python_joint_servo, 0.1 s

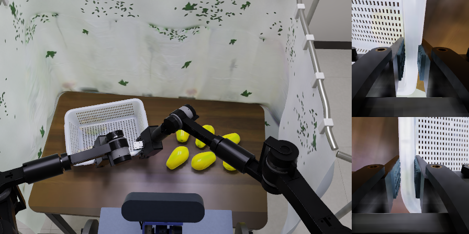R joints -15 113 -25 90 56 -62, 489 145 92, 14 42 -90, 94 23 26, 14. L joints 17 62 -93 -57 99 9, 448 314 92, 17 38 -91, -94 -23 -27, 13. Camera -182 -27 1434, 53 1 -85, 2 -100 0
right.servo_j([-0.265, 1.966, -0.438, 1.573, 0.976, -1.085])
right.gripper.move(0.014)
left.servo_j([0.290, 1.078, -1.621, -0.991, 1.733, 0.152])
left.gripper.move(0.013)

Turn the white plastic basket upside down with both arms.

right.servo_j([-0.283, 1.946, -0.570, 1.370, 0.877, -0.887])
right.gripper.move(0.000)
left.servo_j([0.334, 0.958, -1.751, -0.833, 1.694, 0.153])
left.gripper.move(0.000)
